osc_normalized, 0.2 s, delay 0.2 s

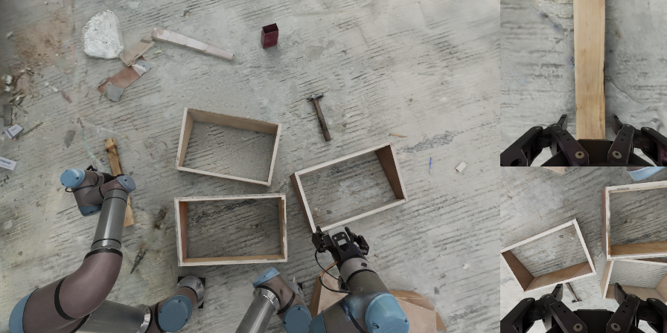R 373 -306 407, 47 0 -88, 1 100 0, 88. L 526 670 14, 7 2 -100, -35 94 0, 77. Camera 439 -37 1120, 18 1 -98, 5 -100 0

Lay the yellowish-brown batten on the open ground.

[0.000, 0.000, 0.000, 0.000, 0.000, 0.000, -1.00, 0.000, 0.000, 0.000, 0.000, 0.000, 0.000, -0.77]
